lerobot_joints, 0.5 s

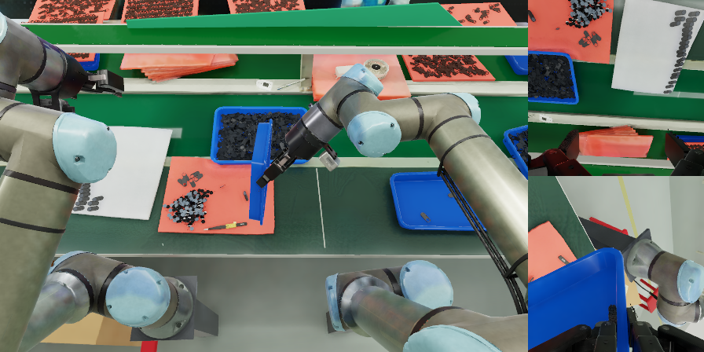R joints 96 -108 122 -84 -48 -56, 241 33 268, -33 65 -69, -70 33 64, 12. L joints 73 -128 111 -102 -82 -16, 367 371 436, 49 0 -87, -2 100 -2, 87. Camera -109 39 943, 47 -1 -88, -3 -100 0
{"right_j1.pos": 95.7, "right_j2.pos": -108.3, "right_j3.pos": 121.5, "right_j4.pos": -83.9, "right_j5.pos": -48.0, "right_j6.pos": -56.1, "right_grip.pos": 14, "left_j1.pos": 72.8, "left_j2.pos": -127.7, "left_j3.pos": 111.2, "left_j4.pos": -102.5, "left_j5.pos": -82.2, "left_j6.pos": -16.0, "left_grip.pos": 99}

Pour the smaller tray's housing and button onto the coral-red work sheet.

{"right_j1.pos": 96.2, "right_j2.pos": -105.6, "right_j3.pos": 120.1, "right_j4.pos": -83.2, "right_j5.pos": -49.9, "right_j6.pos": -52.0, "right_grip.pos": 0, "left_j1.pos": 72.8, "left_j2.pos": -127.7, "left_j3.pos": 111.2, "left_j4.pos": -102.5, "left_j5.pos": -82.2, "left_j6.pos": -16.0, "left_grip.pos": 99}
